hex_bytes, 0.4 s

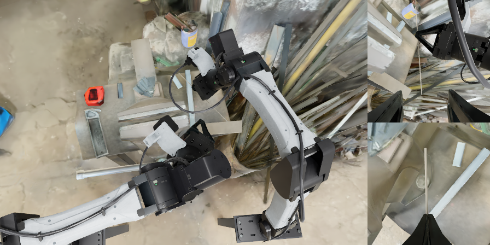R 57 705 370, -48 85 21, 68 22 70, 1. L 47 610 202, 19 51 84, 54 -76 34, 45. Camera 885, 3 94 34, 100 -3 0

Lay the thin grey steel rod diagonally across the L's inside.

73599697074B7A575EFFF80A8037FE7FE8017F787B
